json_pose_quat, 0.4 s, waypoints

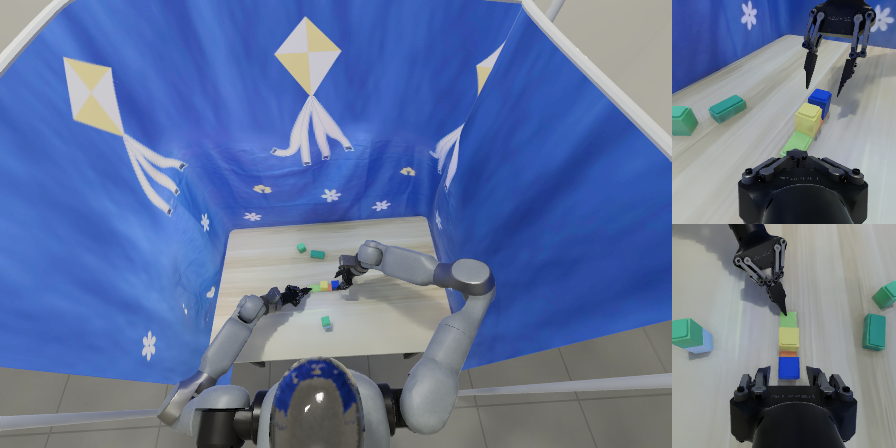R 454 -54 64, -1 42 -91, 100 2 0, 51. L 447 57 21, 41 -71 -57, -86 -50 0, 0. Camera 23 -25 1328, 49 -3 -87, -5 -100 0
{"right": {"position": [0.454, -0.054, 0.064], "rotation": [0.155, -0.683, -0.698, -0.150], "gripper": 0.051}, "left": {"position": [0.447, 0.057, 0.021], "rotation": [0.230, 0.768, -0.443, 0.401], "gripper": 0.000}}

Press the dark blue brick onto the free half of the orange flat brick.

{"right": {"position": [0.456, -0.087, 0.114], "rotation": [0.154, -0.684, -0.697, -0.152], "gripper": 0.075}, "left": {"position": [0.446, 0.060, 0.067], "rotation": [0.231, 0.770, -0.441, 0.400], "gripper": 0.041}}
